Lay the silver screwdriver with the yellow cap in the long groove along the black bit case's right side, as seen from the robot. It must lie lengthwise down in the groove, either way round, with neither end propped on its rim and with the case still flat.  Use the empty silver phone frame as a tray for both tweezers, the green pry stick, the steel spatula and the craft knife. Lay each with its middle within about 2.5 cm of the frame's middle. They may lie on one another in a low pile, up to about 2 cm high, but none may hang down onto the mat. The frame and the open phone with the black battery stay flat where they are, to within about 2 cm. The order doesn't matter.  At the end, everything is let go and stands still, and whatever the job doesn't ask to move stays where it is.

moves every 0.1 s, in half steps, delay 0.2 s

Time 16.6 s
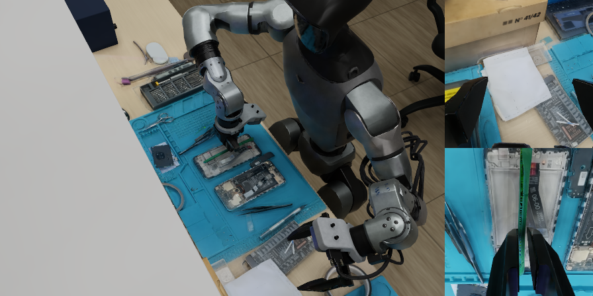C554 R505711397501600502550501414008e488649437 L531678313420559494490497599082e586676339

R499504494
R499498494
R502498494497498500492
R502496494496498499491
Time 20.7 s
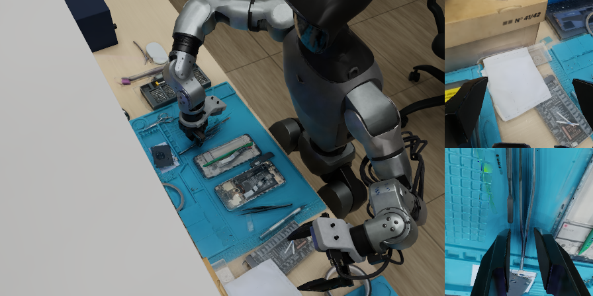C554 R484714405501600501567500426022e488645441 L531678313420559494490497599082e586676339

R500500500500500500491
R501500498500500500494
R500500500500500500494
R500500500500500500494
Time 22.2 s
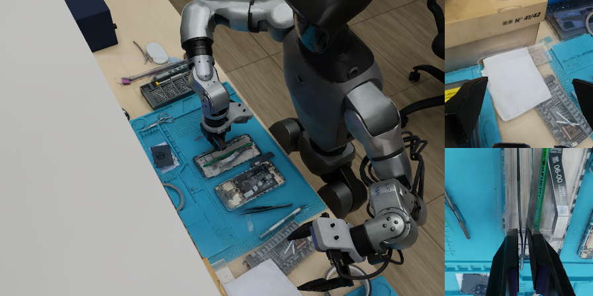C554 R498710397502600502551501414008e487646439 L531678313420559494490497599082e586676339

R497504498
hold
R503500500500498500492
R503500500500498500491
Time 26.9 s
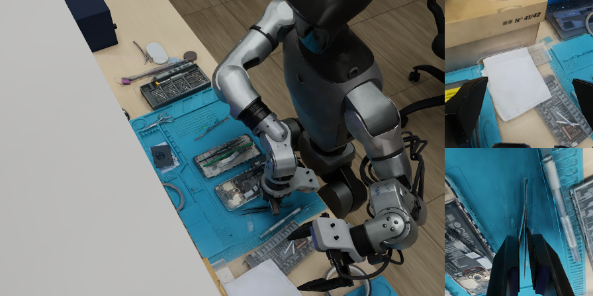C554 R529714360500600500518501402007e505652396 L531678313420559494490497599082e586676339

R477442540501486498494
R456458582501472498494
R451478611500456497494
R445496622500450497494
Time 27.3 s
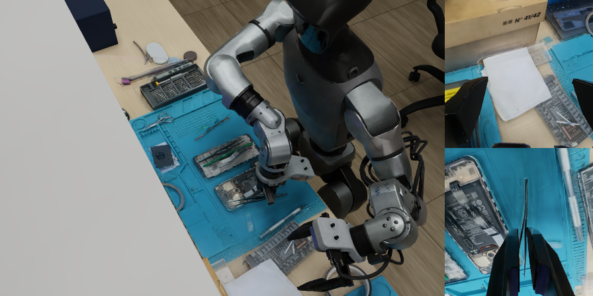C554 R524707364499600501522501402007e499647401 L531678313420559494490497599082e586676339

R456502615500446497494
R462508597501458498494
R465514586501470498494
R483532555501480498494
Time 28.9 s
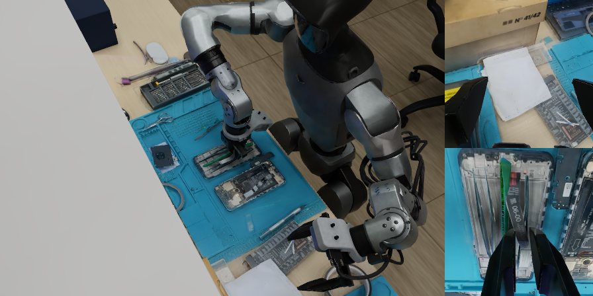C554 R509713394500600501553501415012e487642428 L531678313420559494490497599082e586676339

hold
R502488501
R500476500
R516464479
R533458460
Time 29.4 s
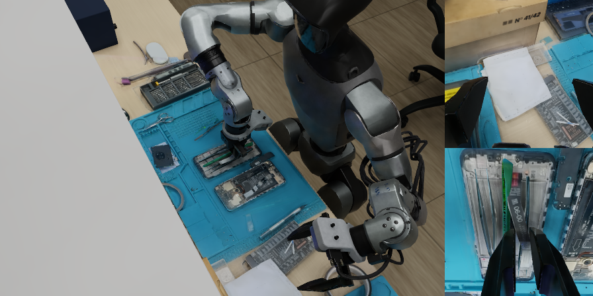C554 R508712394500600500553500415012e487642428 L531678313420559494490497599082e586676339

R560470427501498498513
R574486408501498498513
R580496390500500500509
R577498388500502503500
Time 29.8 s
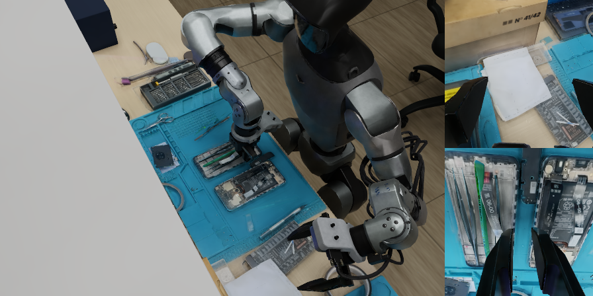C554 R516707386500600501557500418020e489641420 L531678313420559494490497599082e586676339

R566498392
R565500401500504500500
R549506419
R536510432498504499500
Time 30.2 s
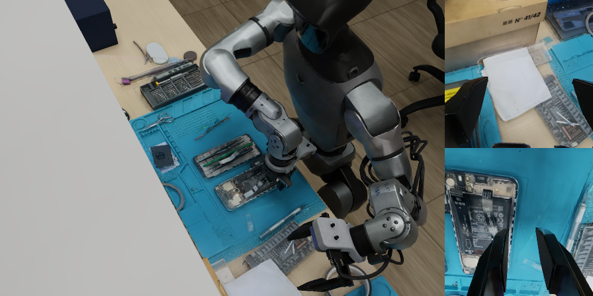C554 R532708368499600501560501420025e500646399 L531678313420559494490497599082e586676339

R522510454
R518508466
R506502479
R503498490
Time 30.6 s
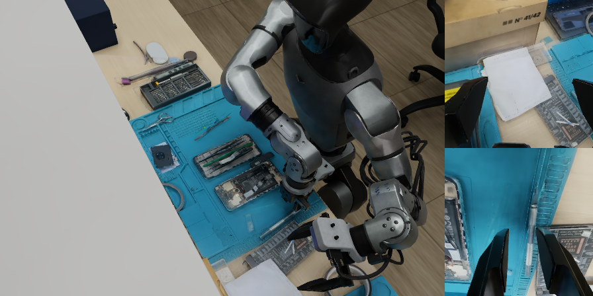C554 R539710358499600501560501420025e510649392 L531678313420559494490497599082e586676339

R500496497
R502496497
R502496497
R502496497
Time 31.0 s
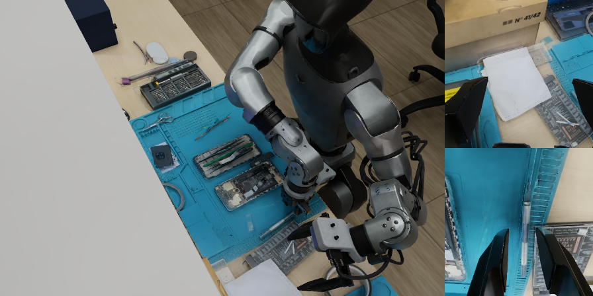C554 R539711356499600500559501419025e512649391 L531678313420559494490497599082e586676339

R504496498
hold
hold
hold
hold
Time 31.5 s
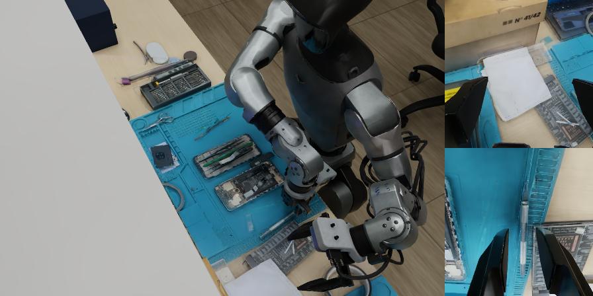C554 R539710356500600500559500419025e512649391 L531678313420559494490497599082e586676339

R506504502502500501492
R509506504502500501492
R508510503500500500495
R504514505
R502514504
R500514503
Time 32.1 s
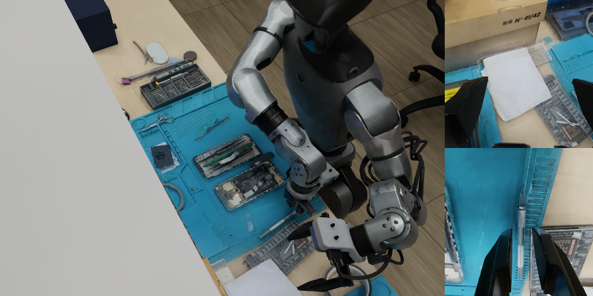C554 R541711356500600501559501419018e513649391 L531678313420559494490497599082e586676339

R499516502
R499514502
R497514500
R497512500e505498496
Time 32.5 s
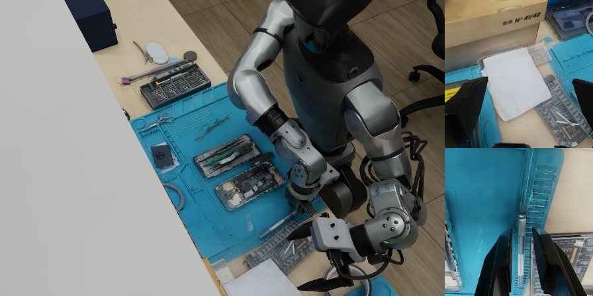C554 R542713357501600501559500419018e513650391 L531678313420559494490497599082e586676339

R497512500e507498498
R497512500
R500512503
R499512502
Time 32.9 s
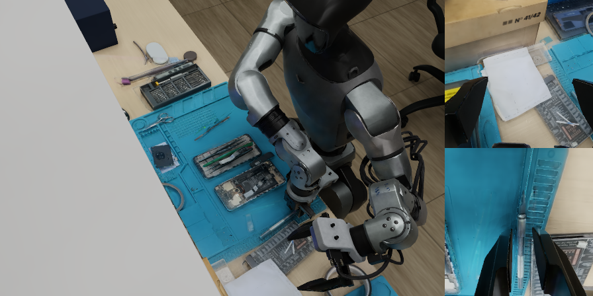C554 R541714356500600500559500419018e514650390 L531678313420559494490497599082e586676339

R499512504
R499514502
R500500500
hold
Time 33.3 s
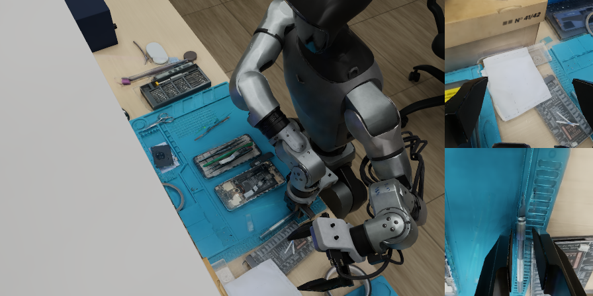C554 R541715356500600500559500419018e514651390 L531678313420559494490497599082e586676339

R502500501
hold
R500500500500500500483
R500502500500500500483
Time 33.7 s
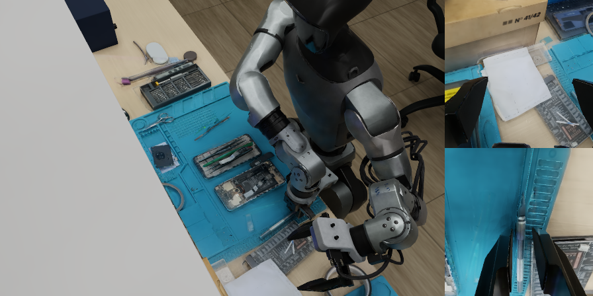C554 R541715356500600501559501419018e514651390 L531678313420559494490497599082e586676339

R505502494495500496493
R506502495495500496494
R506502495495500496494
R505502494
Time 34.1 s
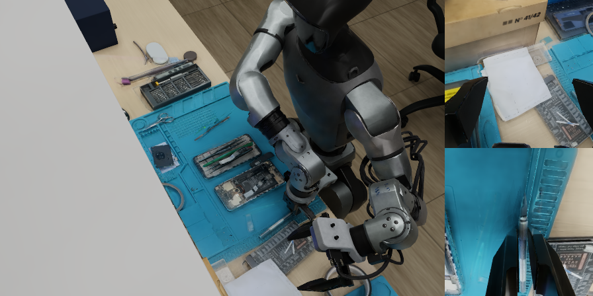C554 R541715357498600503559503419008e514651390 L531678313420559494490497599082e586676339

R505502494
R505502494
R505502494
R505502494
R505490494
R505476494
R493452510
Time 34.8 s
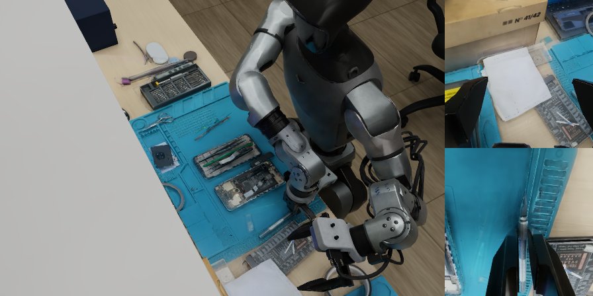C554 R541715357499600502559503419008e514650390 L531678313420559494490497599082e586676339

R481440531
R453456572500506500494
R444478603500506497494
R431496624500508497494
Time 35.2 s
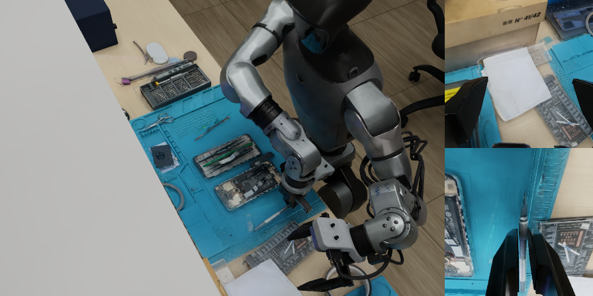C554 R537707359499600500557500418008e508646394 L531678313420559494490497599082e586676339

R429502624498506499494
R437504613498504499494
R442504604498504499494
R452506587
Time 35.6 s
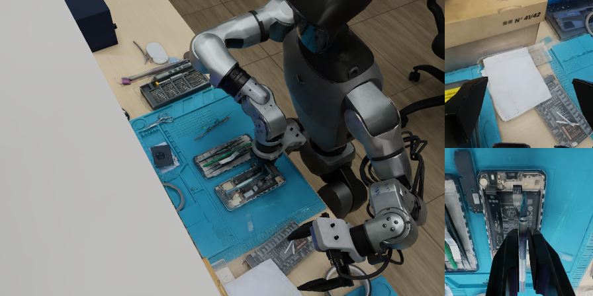C554 R522705379501600500548500413008e492641410 L531678313420559494490497599082e586676339

R458508579
R475520556500492500494
R483532542503494500494e497518540
R496532522503494500494e500526517
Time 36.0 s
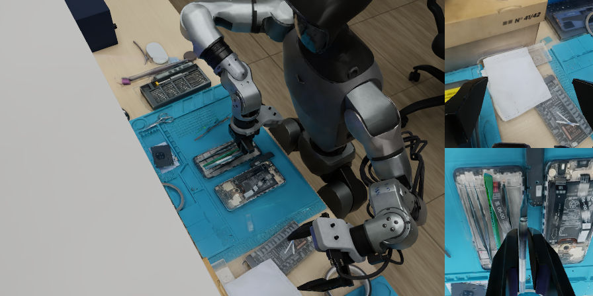C554 R512706393500600498545498411008e487638426 L531678313420559494490497599082e586676339

R494526511
R495514504500498503514
R498508506500498503505
R501504506
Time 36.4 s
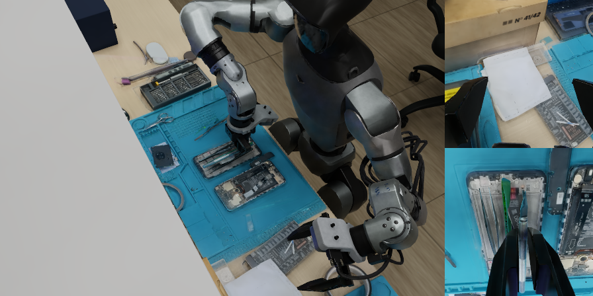C554 R511710396501600499547498412009e487640430 L531678313420559494490497599082e586676339

R501504506
R502504507
R502504507
R502502504
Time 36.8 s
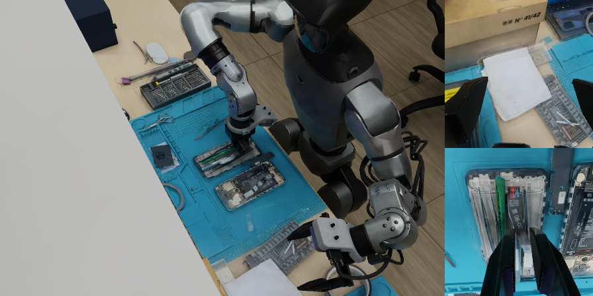C554 R511711396501600498547498412013e487641430 L531678313420559494490497599082e586676339

R502502504
hold
hold
hold
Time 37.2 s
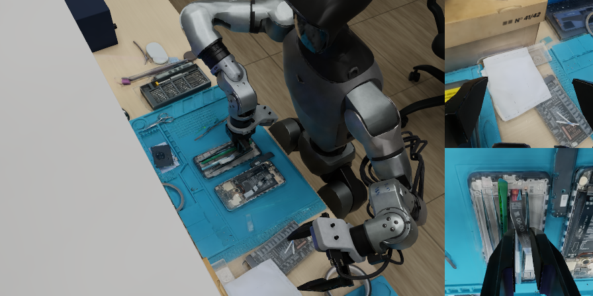C554 R511711397501600499548499412013e487641430 L531678313420559494490497599082e586676339

hold
R500488500
R500476500
R482470524500494497500
R464472548500488497500
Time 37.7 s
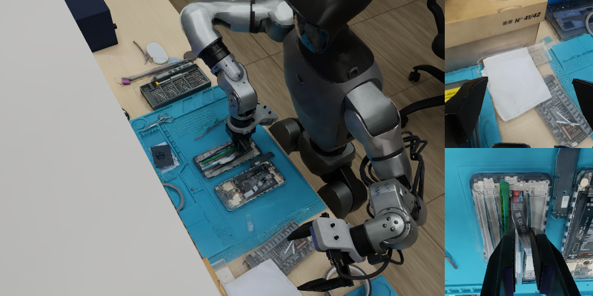C554 R511710397500600499548499412013e487640432 L531678313420559494490497599082e586676339

R452488574502478497509
R446504585502468497509
R449518577501468498505
R455524569503472500500
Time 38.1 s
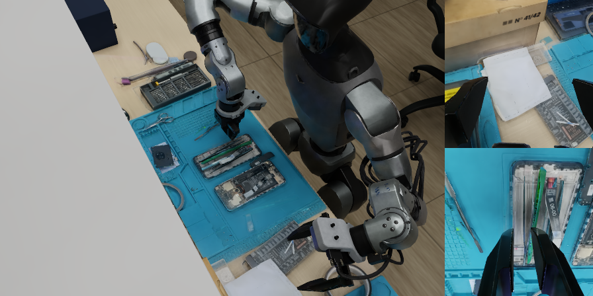C554 R504706406500600498553498415018e488634442 L531678313420559494490497599082e586676339

R471522545503480500500
R477516533503488500500
R490510517e504510511
R494506511e501508508
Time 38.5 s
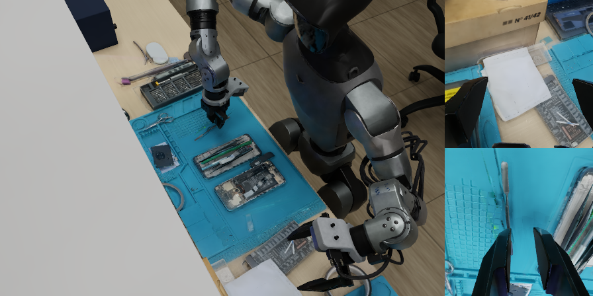C554 R496709416501600498565498424021e492632450 L531678313420559494490497599082e586676339

R494500501
R492498497
R494498498
R494498498
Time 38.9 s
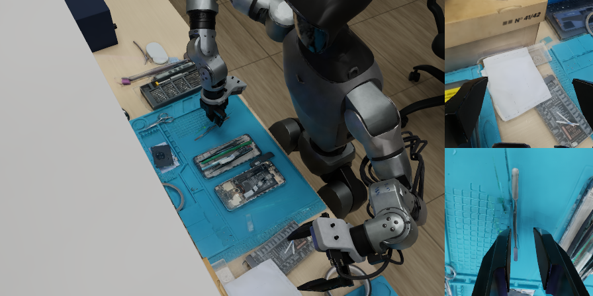C554 R496711418502600499566498425021e492633451 L531678313420559494490497599082e586676339

hold
hold
hold
hold
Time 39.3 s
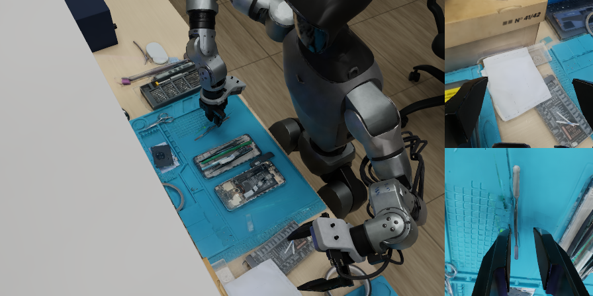C554 R496710418501600499567498425021e492633451 L531678313420559494490497599082e586676339

R499504502502500501492
R496510505503498502492
R495512506504500501495
R497514508
R497516508
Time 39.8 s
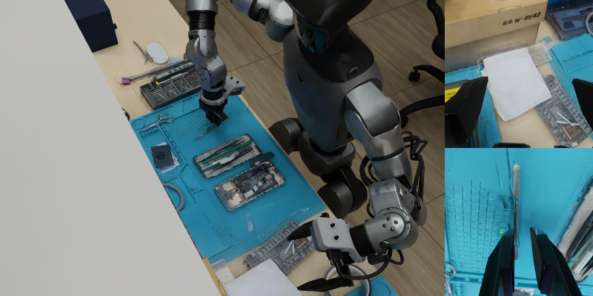C554 R495711417501600499567499426014e492633451 L531678313420559494490497599082e586676339

R498518506
R498512506
R499510504
R502510504
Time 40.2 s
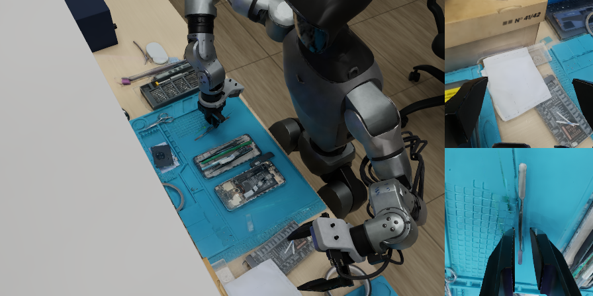C554 R494713418501600501567500425014e491634450 L531678313420559494490497599082e586676339

R504512505
R502512504
R502512504
R502512504
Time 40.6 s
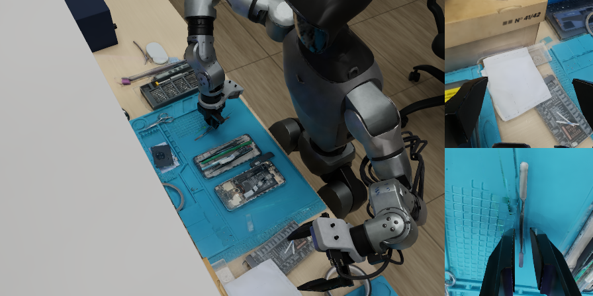C554 R494714418500600500567500425014e491635450 L531678313420559494490497599082e586676339

R502512504
R502512504
R500500500500500500500
hold
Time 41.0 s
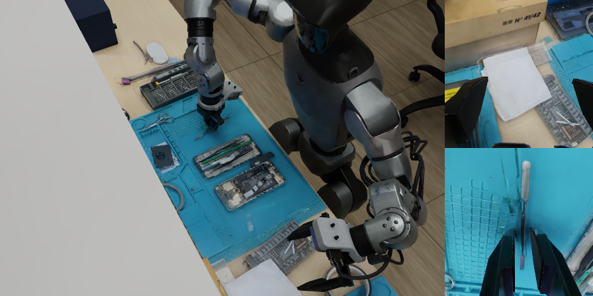C554 R494715418500600501567500426013e491636449 L531678313420559494490497599082e586676339

R502500501
hold
R503502502501500498488
R503502502501500498488
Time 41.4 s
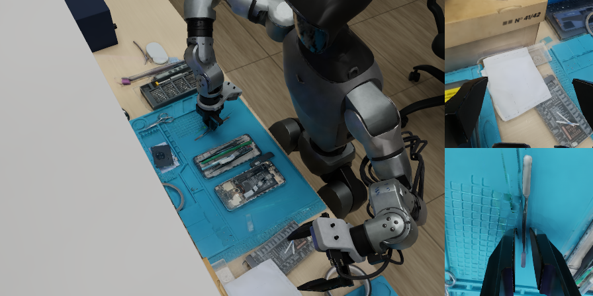C554 R493715418499600500566501425013e491636449 L531678313420559494490497599082e586676339

hold
R503502502
hold
hold
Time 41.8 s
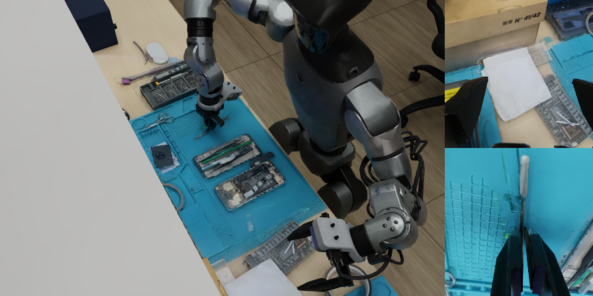C554 R493715418499600500566501425003e491635449 L531678313420559494490497599082e586676339

hold
R502488501
R502476501
R509454482500506500498
R521440463498514499498
R534454428498524499498
R546476407498530496498
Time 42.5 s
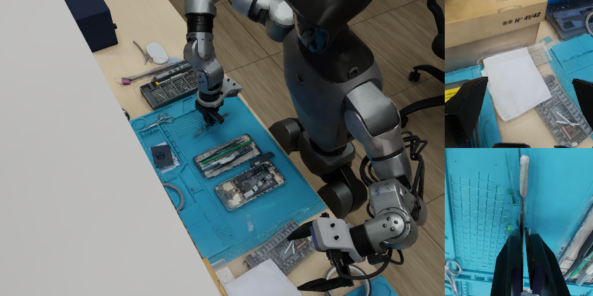C554 R493710417498600501566502425003e491634449 L531678313420559494490497599082e586676339

R545494404500530497498
R534496413500530500498
R521510438499522502498e490536450
R513522457497514500498e495538466
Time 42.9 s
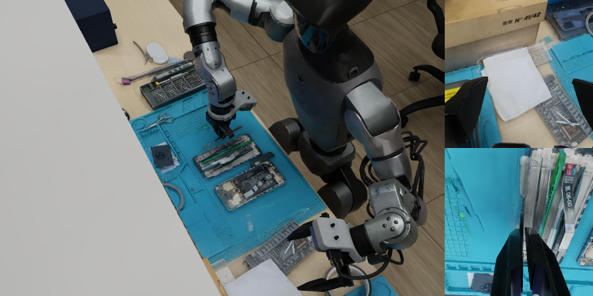C554 R501707402500600502556502417003e488635439 L531678313420559494490497599082e586676339

R498520476496508502498
R492514481495502504498
R493506490496502502514
R495502494499500502506
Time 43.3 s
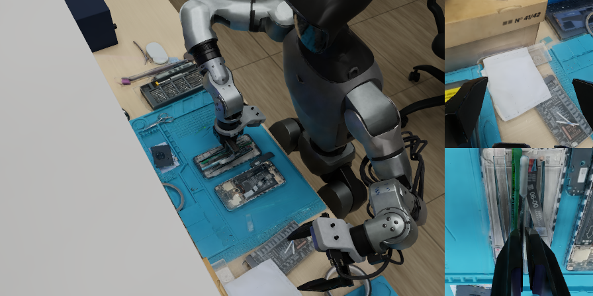C554 R504711396501600503549502413003e487640432 L531678313420559494490497599082e586676339

R496498495
R498496496
R499496494
R499496494
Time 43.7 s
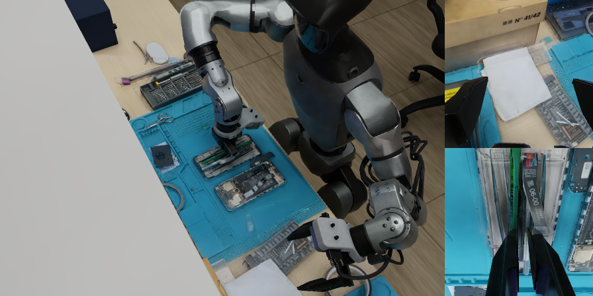C554 R504712396501600502549502413008e487641431 L531678313420559494490497599082e586676339

R498496496
R498496496
R498498496
hold
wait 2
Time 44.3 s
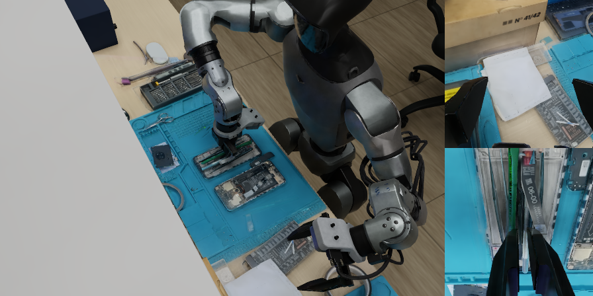C554 R503711395500600502549501413008e487640431 L531678313420559494490497599082e586676339

hold
R500490500
R500480500
R504454505501500496500
R508436513504500491500
R511428518506498485540
R517432520509496482540
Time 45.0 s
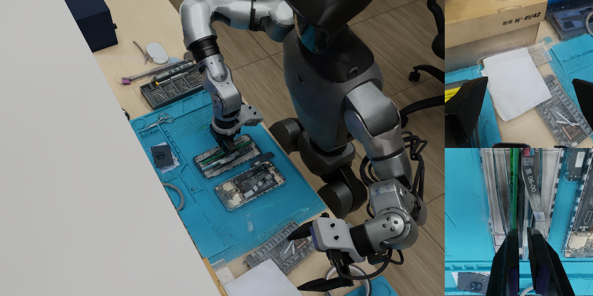C554 R502706395499600501549502413008e487637433 L531678313420559494490497599082e586676339

R517450518508498483540
R513466512505500486540
R508484509504500491531
R505494504502500494516
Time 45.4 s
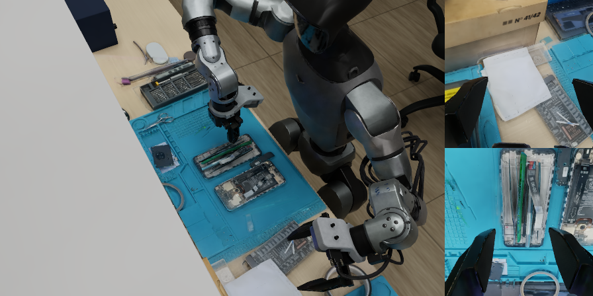C554 R503695398506600505550501414059e488631436 L531678313420559494490497599082e586676339

hold
hold
hold
hold
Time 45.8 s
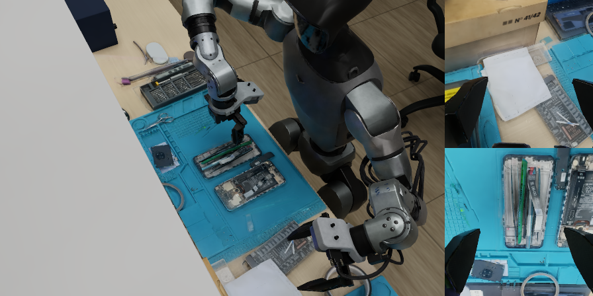C554 R504694398508599506551501414082e488630437 L531678313420559494490497599082e586676339

hold
hold
hold
hold
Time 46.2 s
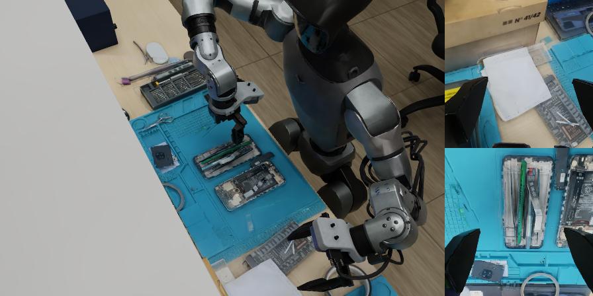C554 R504694398509599506550501414082e488630437 L531678313420559494490497599082e586676339

hold
hold
hold
hold
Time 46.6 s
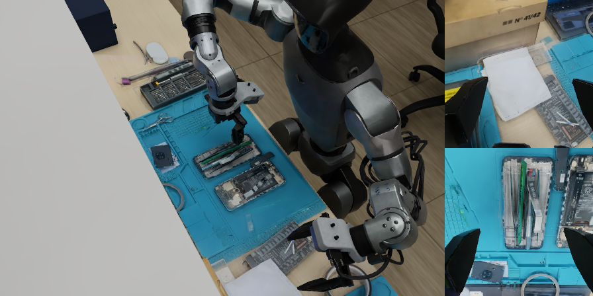C554 R504694398509599506550501414082e488630437 L531678313420559494490497599082e586676339

hold
hold
hold
hold
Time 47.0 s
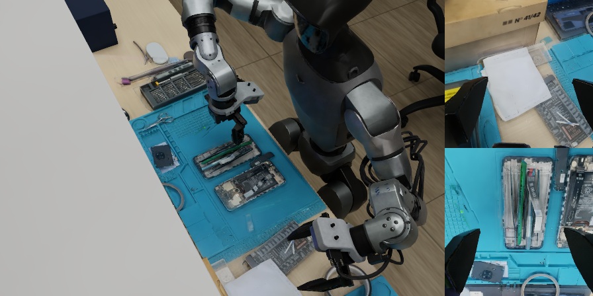C554 R504694398509599506550501414082e488630437 L531678313420559494490497599082e586676339

done
